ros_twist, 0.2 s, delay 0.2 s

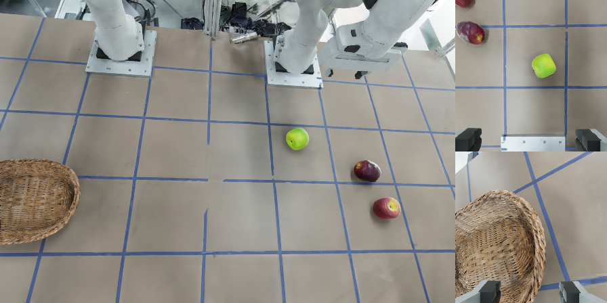R 593 -716 138, 28 33 -90, -24 -88 -40, 49. L 320 380 320, -4 1 -100, -1 -100 -1, 78. Camera 809 -25 847, -40 11 -91, 0 99 12

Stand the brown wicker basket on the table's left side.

right_twist: {linear: {x: 0.016, y: -0.013, z: -0.019}, angular: {x: 0.02, y: -0.01, z: -0.02}}
right_gripper: {position: 0.048}
left_twist: {linear: {x: 0.000, y: 0.000, z: 0.000}, angular: {x: 0.00, y: 0.00, z: 0.00}}
left_gripper: {position: 0.078}
